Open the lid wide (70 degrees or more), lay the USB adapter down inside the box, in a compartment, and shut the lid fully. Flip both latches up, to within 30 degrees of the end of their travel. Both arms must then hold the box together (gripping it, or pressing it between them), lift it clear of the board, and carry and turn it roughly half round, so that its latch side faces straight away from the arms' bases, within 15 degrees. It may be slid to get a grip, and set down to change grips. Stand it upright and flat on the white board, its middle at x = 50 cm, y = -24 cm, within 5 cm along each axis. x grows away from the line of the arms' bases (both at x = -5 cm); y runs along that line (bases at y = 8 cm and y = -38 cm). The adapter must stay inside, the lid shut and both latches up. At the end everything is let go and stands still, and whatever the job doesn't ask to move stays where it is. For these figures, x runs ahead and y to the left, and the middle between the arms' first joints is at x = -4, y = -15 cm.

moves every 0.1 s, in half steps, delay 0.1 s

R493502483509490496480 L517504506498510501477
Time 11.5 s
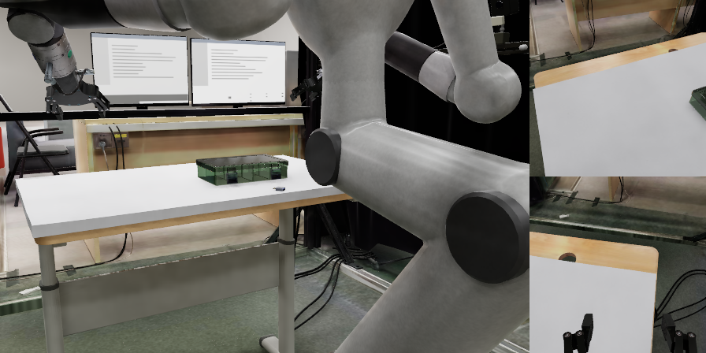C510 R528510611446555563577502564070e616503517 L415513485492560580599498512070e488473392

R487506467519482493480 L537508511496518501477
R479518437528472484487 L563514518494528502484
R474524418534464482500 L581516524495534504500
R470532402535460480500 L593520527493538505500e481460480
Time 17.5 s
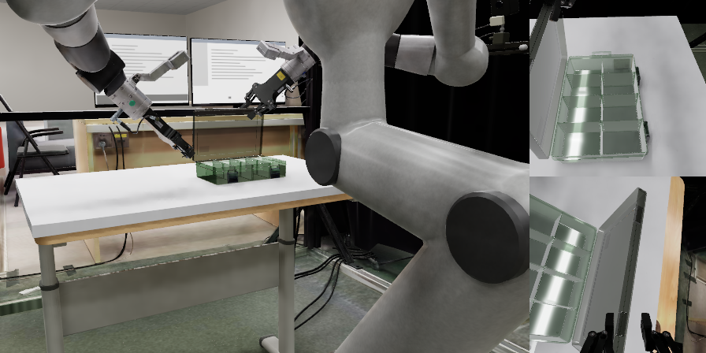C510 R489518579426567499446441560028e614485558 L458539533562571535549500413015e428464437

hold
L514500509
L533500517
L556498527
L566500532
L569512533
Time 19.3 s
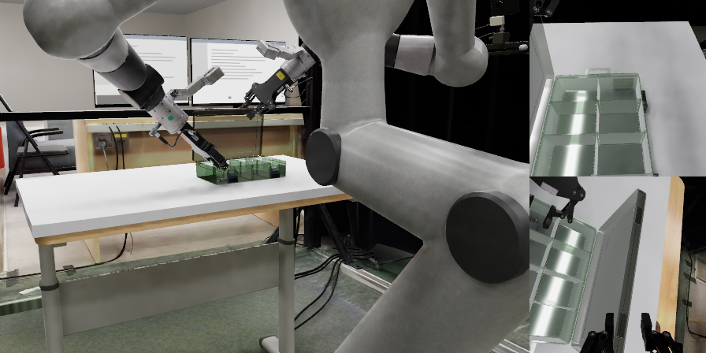C510 R488518579426567499446441560028e614485557 L476547542561571535550500413024e432474444

R519506471503498501500 L444452479507500491500
R527514459507498501500 L427472480507498486540
R531520453508500503500 L429484483510498481540
R545528445501502502513 L439498505498492484534
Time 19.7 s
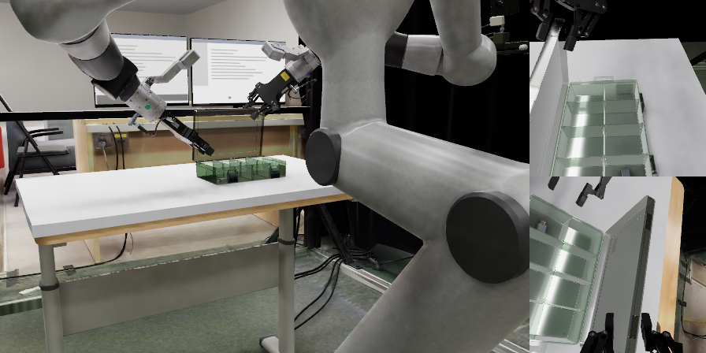C510 R491518574424565502447437558028e619485555 L466538539568563538549500413045e430470441

R558534445493506499513 L452504526484490487515
R553540451492508497523 L468500543483490485505
R543548451492508497516 L469502547483488483500
R535558452492508497510 L471508546481490484500
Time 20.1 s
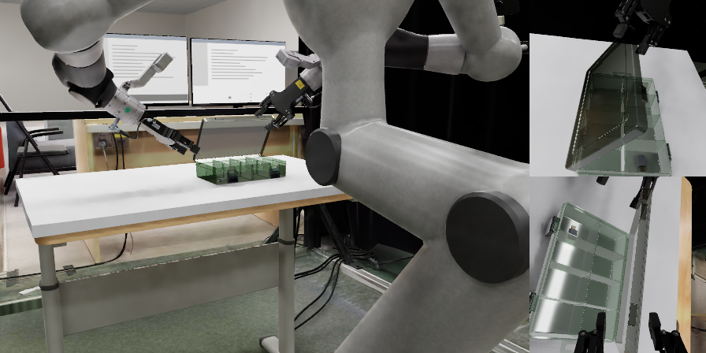C510 R500524565424565504450439561048e629484548 L456539543572559537554486417069e431472448

R533566452490508496500 L474510547481490486500
R526560462490508496500 L484516547481490486500e506498579
R519554473492508497500 L493520546481490484500e509494582
R512536480493508499500 L519516538488494492500
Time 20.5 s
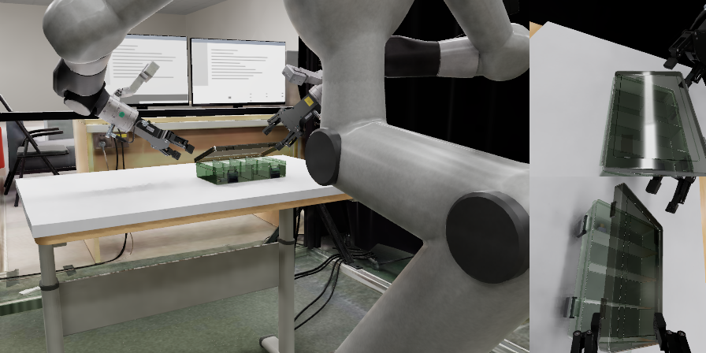C510 R505535558425567505453443567054e633484543 L452542552576555534557468424069e432475462

R510522483490508497500 L549508532
R530512447474530495483 L565508522
R552508410458550493482 L565512517
R558534391450554494488 L552512512
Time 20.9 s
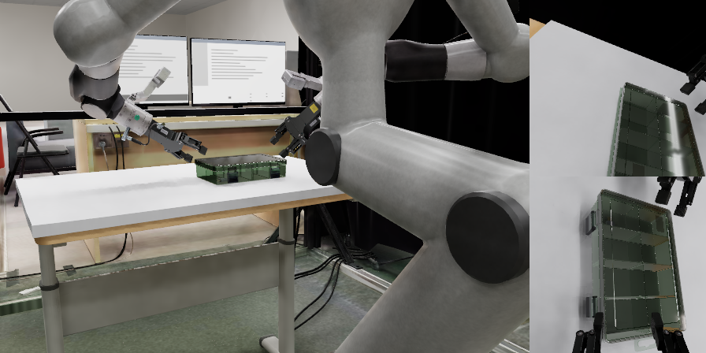C510 R510539552429569509465453581044e635486536 L460544558576555535558465427069e434476467

R552558410451556491500 L541510505e499498503
R520570470453552491500 L523506497e493490499
R484566526457546494500 L509504490
R468536549476534494500 L501500487501492502500
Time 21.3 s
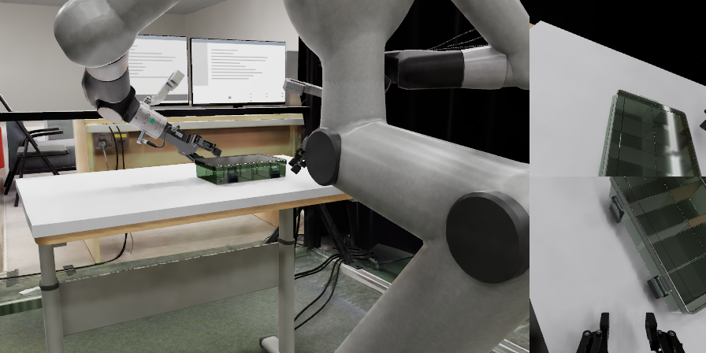C510 R517550541437577510498485599037e636491519 L467545559577554534558464427069e434476467

R464504538489522494500 L502500484500486500500
R472492533493516494500 L500502474498472501500
R480492536493516494500 L501502471500462500500
R488494546493516492500 L506504457499456498500
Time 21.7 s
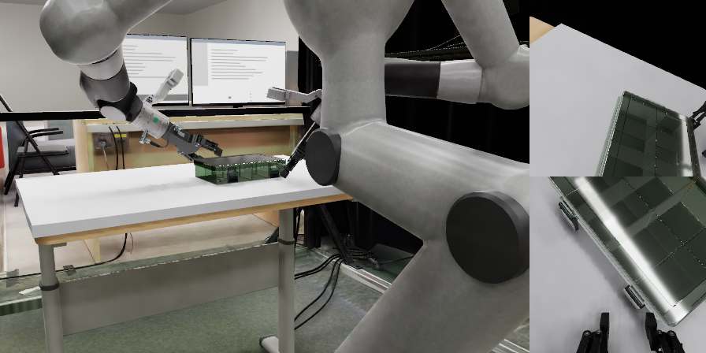C510 R512553549443581513514494599037e625499517 L467545557570554546569465437069e433475456

R488494552494516491500 L512506454497452499500
R486494555494516491500 L517506452497450499500
R480494553493516494500 L521504455497450499500
R480494547496514500500 L521504461497460497500
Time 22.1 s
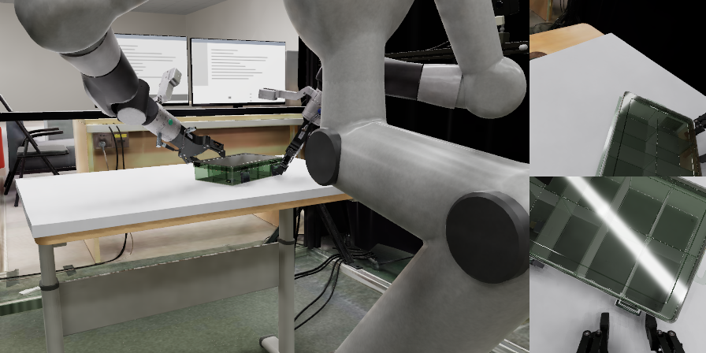C510 R511553559451586515525498597037e616503520 L468545551548554569588466466069e433473437

R488496524498508501500 L518504475499482496500
R495498504498504494500e424526412 L509502490
R491498510494508490500e380532384 L505500491500488500500
R509512496490510491505e406522383 L501506493500488500500
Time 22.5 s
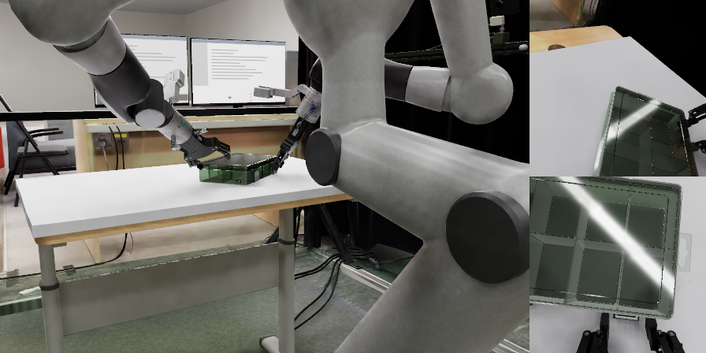C510 R508552565452586517529497596037e609505517 L470545547538554575591465479069e435472430

R532526487489510494505e447508399 L503516492
R533532480490508496500e477500427 L497516499
R519526482495504498500 L500516500
R505514491 L502514499
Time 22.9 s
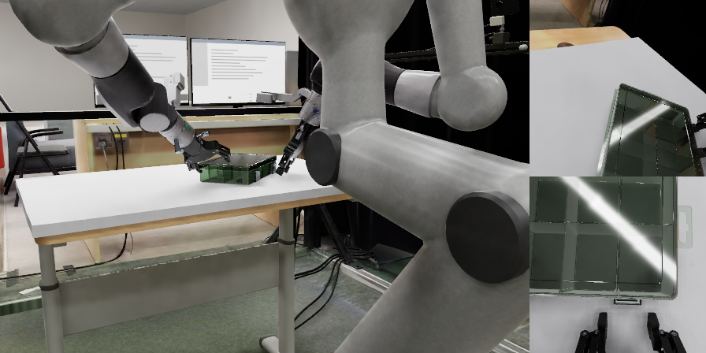C510 R512555564456588516533500594041e600508502 L470547547536554576592464482069e436473429

R505514496 L500518496
R502508499 L500518494
R503506497 L499516492
R503506497 L498516490
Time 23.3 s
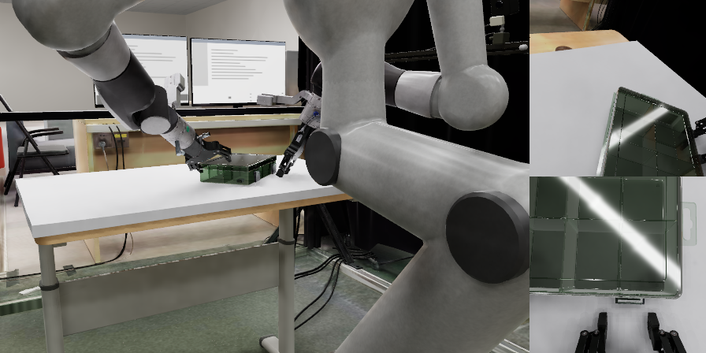C510 R512556564455588516533499594041e599507500 L471547548536552577591464481070e436474429

R503506497 L498516490
R503506497 L498516490
R503506497 L498516490
R503506497 L498516490
R503506497 L498516490
R501498497500502506500 L497518488
R500490500503506512500 L499520486
R496490500503506514500 L499522486
R487496501503502514500 L498524484
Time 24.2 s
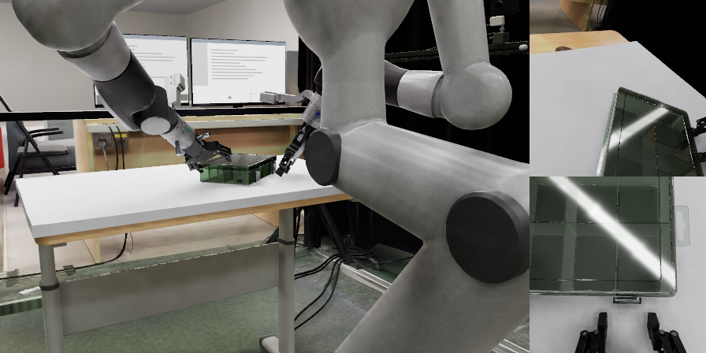C510 R512555565451585519535500594041e599507497 L471547548536552577591464481070e436474429

R493500499500500506500 L498524484494500502500
Re505500502 L498524484494500502500
L498524484494500502500
L498524484493500503500
